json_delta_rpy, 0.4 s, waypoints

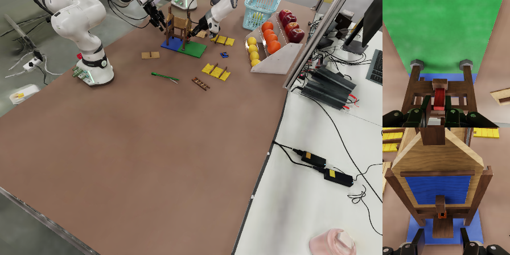R 94 -12 100, 64 8 -77, 12 -99 0, 48. L 289 12 103, -67 -8 -74, 11 -99 0, 23. Camera 861 -1141 862, -23 53 -82, 88 47 6

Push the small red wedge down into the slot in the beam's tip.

{"right": {"position": {"x": 0.2, "y": 0.2, "z": 0.1}, "rotation": {"roll": -0.1, "pitch": 0.0, "yaw": -0.1}}, "left": {"position": {"x": 0.1, "y": -0.5, "z": -0.3}, "rotation": {"roll": 0.1, "pitch": 0.7, "yaw": 0.0}, "grip": 0.02}}
